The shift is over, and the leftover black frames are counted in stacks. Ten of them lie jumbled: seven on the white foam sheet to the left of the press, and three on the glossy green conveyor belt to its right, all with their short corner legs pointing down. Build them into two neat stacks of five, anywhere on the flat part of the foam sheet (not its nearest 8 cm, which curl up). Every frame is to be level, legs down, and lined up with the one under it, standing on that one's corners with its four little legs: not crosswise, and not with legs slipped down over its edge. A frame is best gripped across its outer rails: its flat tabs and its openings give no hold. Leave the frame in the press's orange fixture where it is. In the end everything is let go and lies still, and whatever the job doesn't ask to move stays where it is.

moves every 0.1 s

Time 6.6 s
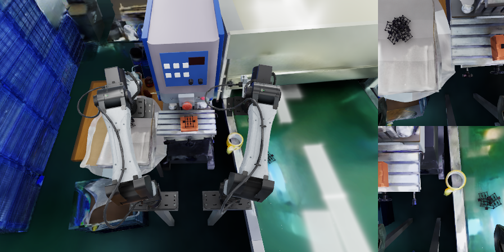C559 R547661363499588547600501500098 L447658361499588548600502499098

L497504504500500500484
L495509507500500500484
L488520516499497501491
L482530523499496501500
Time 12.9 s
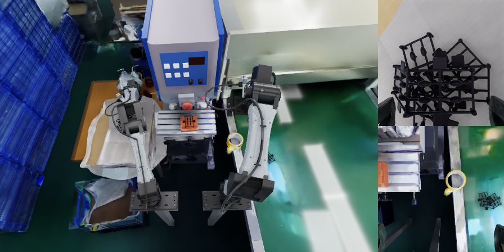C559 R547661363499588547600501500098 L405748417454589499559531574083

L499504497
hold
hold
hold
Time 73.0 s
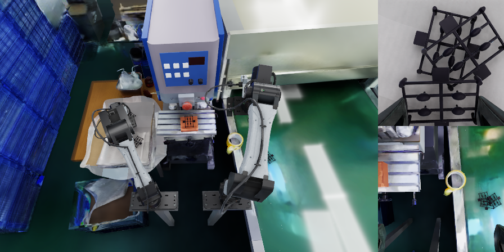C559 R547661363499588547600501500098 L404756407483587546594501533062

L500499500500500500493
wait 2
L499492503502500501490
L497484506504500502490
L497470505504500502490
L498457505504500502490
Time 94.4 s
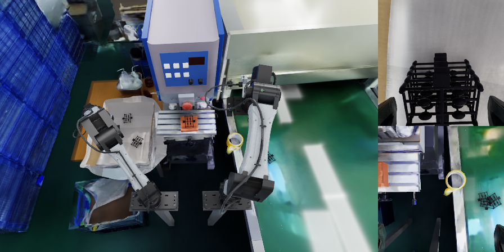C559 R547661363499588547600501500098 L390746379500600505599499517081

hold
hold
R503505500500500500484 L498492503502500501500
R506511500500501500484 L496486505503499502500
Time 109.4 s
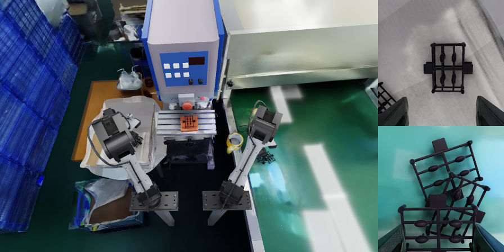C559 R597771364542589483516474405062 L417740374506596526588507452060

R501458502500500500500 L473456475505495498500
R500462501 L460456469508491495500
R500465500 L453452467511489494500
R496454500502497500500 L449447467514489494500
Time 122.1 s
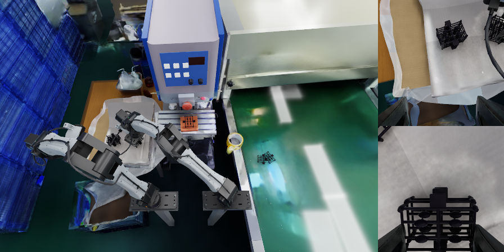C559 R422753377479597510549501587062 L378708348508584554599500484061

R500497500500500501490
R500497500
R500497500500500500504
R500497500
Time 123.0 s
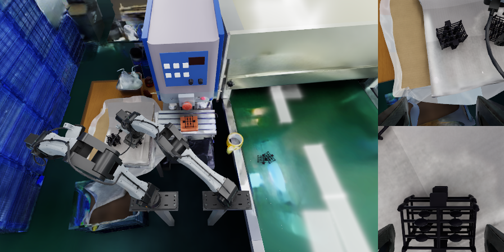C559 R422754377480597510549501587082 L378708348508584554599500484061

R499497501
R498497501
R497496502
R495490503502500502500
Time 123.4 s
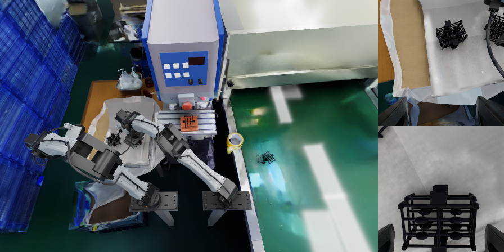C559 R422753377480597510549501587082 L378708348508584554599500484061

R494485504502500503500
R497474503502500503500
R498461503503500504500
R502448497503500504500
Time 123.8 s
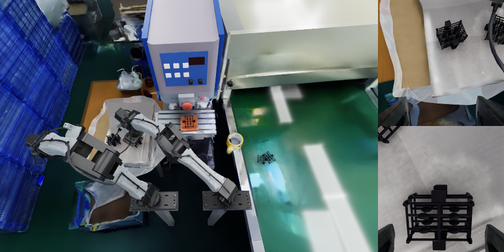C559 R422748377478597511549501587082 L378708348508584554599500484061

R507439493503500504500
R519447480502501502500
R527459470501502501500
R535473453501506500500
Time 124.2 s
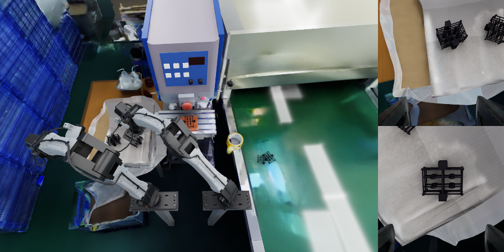C559 R428732373477596512549501587082 L378708348508584554599500484061

R534479443502508501500
R538482439504512502500
R541481444505516503500
R554485462506520503500
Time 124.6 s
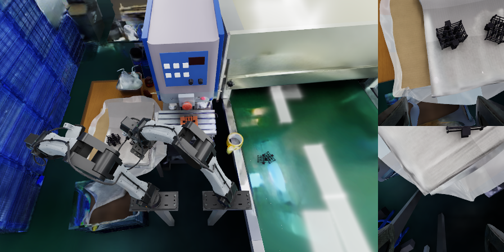C559 R443726351482597513554499584082 L378708348508584554599500484061

R564489476506522503500
R573496491506522502500
R578501500505522501500
R581504509505522500500
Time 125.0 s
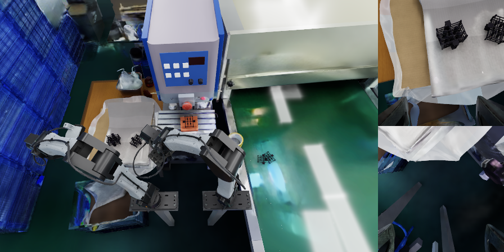C559 R470722343485596521571496570082 L378708348508584554599500484061

R582506510505522499500
R582507508504520498500
R583507507504519498500
R584507506503517497500
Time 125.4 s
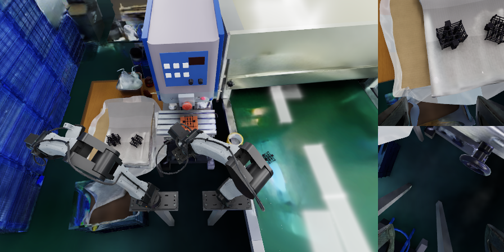C559 R497723345491596528586493551082 L378708348508584554599500484061

R585508504502516496500
R584509501501514495500
R584511498500512494500
R583512495498511494500
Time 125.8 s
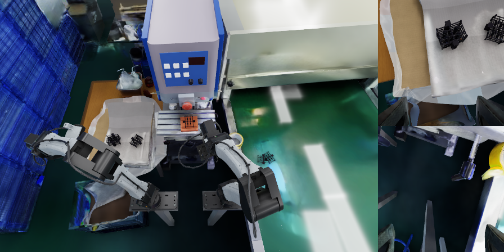C559 R526723348502594533595488528082 L378708348508584554599500484061

R581512495497509495500
R579514497497508496500
R576515499497507497500
R574520505499506498500
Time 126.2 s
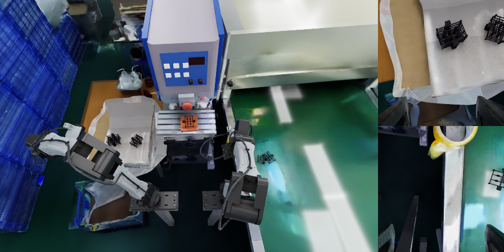C559 R555726346513595528598484508082 L378708348508584554599500484061

R572522511500505498500
R573523521502506498500
R576521530505507496500
R576528535506508495500
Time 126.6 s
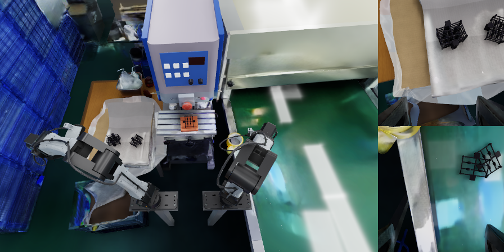C559 R575734347516596521599485496082 L378708348508584554599500484061

R574535533506508495500
R560545528505507495500
R549551523505506496500
R532550517505503496500
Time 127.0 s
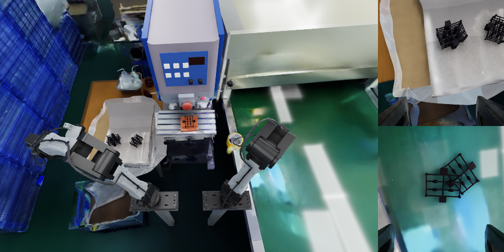C559 R596750355520596520597482486082 L378708348508584554599500484061

R523547512505502496500
R515536510505501496500
R511529508504501497500
R507524506503500498500
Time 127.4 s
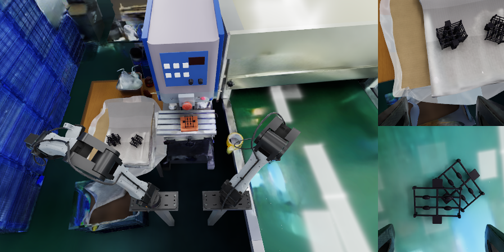C559 R600760356522595522597481484082 L378708348508584554599500484061

R505522504
R503517502
R502512501
R501508500
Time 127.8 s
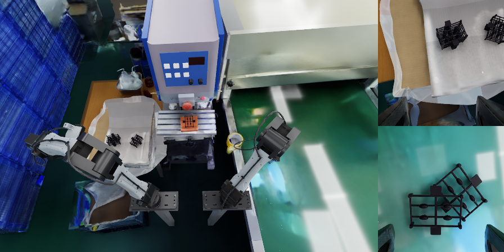C559 R601764358524594523597480484082 L378708348508584554599500484061

R500507499
R499508498
R498508497
R498507497
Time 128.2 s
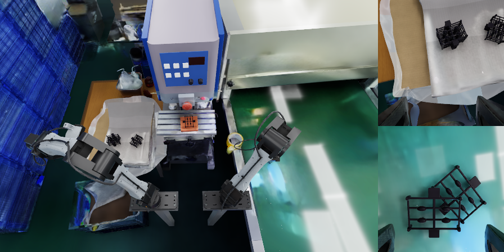C559 R601765358524594524596479484082 L378708348508584554599500484061

R498505498
R498503499
R498502499
R498501499
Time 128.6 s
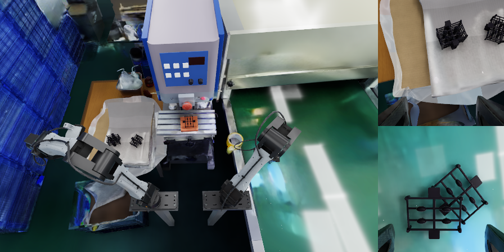C559 R601766358524594524596479484082 L378708348508584554599500484061

R498501499
R498501498
R498501498
R498501498
R498501498
R498501498
R498501499
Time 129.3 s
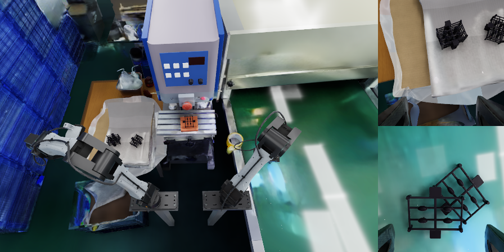C559 R601766357524594524597480484082 L378708348508584554599500484061

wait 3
R500502500
R500505500
R501511499502500499500
R503516500503500498500
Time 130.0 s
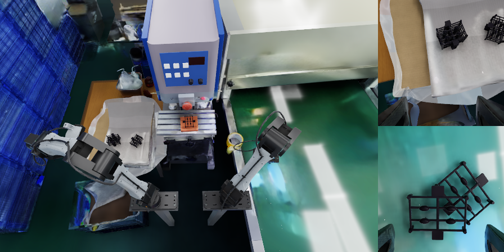C559 R600768357523594524597480484082 L378708348508584554599500484061

R504517501504500498500
R505515503505500497500
R506509506505500497500
R506505506505500497500
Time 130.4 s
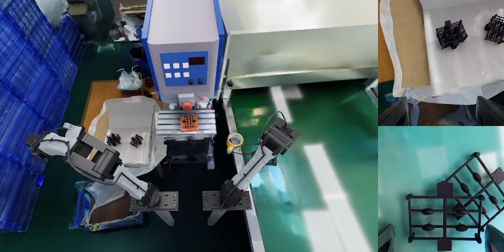C559 R600774356523594525597480483082 L378708348508584554599500484061

R506501506504500498500
R506499505503500498500
R504499504
R503499503
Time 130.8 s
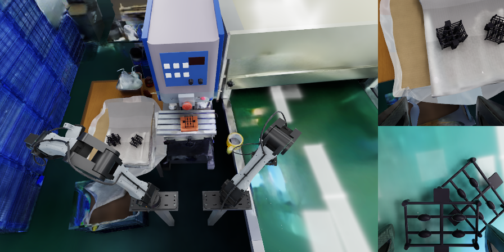C559 R601774356525593527596480483082 L378708348508584554599500484061

R503499502
R502499502
R502499502
R502500501
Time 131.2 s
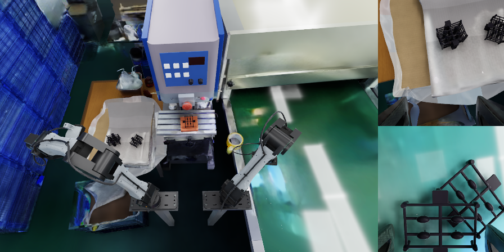C559 R601774357525593528596479483082 L378708348508584554599500484061

hold
hold
hold
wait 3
R501499501500500500473
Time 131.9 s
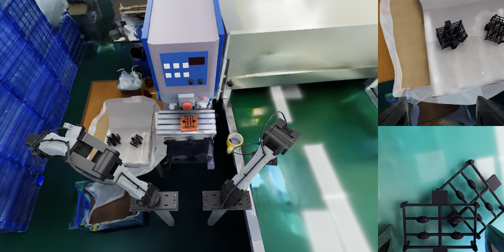C559 R601774357525593528596479483076 L378708348508584554599500484061

R501499501500500500473
R501499501500500500485
R500499501500500500493
R500500500500500500493
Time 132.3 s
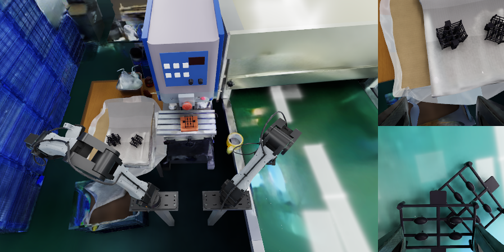C559 R602774357525593528596479483062 L378708348508584553599500484061

R499500500500500500493
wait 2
R504492504502500498490
R509483508504500496490
R506473506502500498504
R504462504501500499500
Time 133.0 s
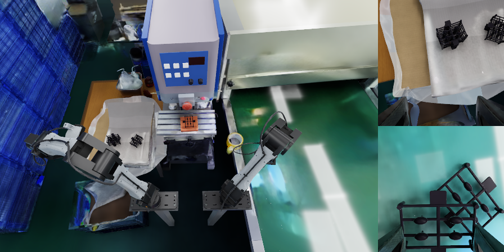C559 R602772357525592528596479483062 L378708348508584553599500484061

R500454501499500500500
R496453497498500502490
R489453493497499503490
R485452491497498503504
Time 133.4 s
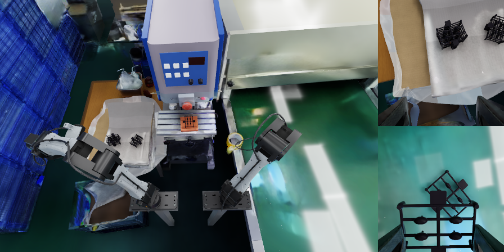C559 R603757358526592529596478483062 L378708348508584553599500484061

R472445489498495503500
R460440486498493503500
R439447480497489505490
R425457478496486506490
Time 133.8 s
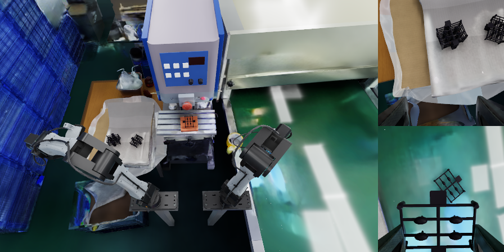C559 R593737356525591532597477489062 L378708348508584553599500484061

R415471474495484507504
R412478472495484507500
R412483474495484507500
R413486476495486507490
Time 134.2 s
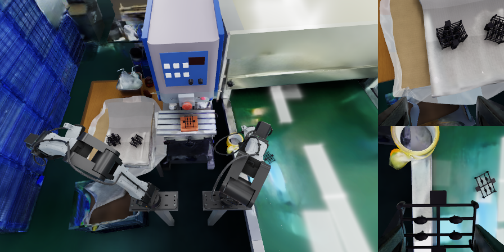C559 R567727352515592536597480510062 L378708348508584553599500484061

R415491478495487506490
R417496477494489505504
R421500479494491504500
R424501481494493503500
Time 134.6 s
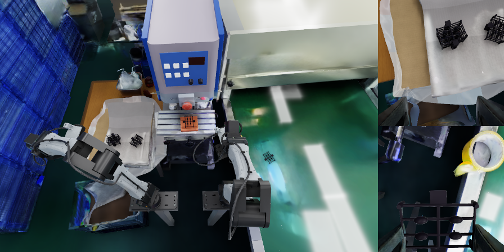C559 R540724349502593536594486532062 L378708348508584553599500484061

R428501485495495502490
R429498489497496501490
R429493497500497501504
R427489503503496502500
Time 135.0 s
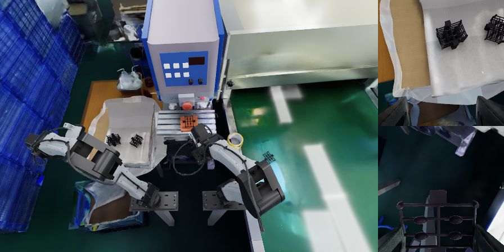C559 R511726343494596528585491551062 L378708348508584553599500484061

R426489504503496503500
R424489505503494504490
R421489505504493504490
R420489505504492505504
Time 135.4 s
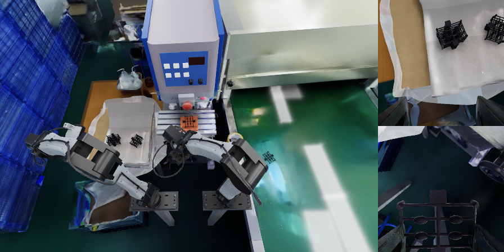C559 R485725343489596525578493562062 L378708348508584553599500484061

R419489505503490504500
R419490504502489504500
R419492508501488504490
R421496510500487503490
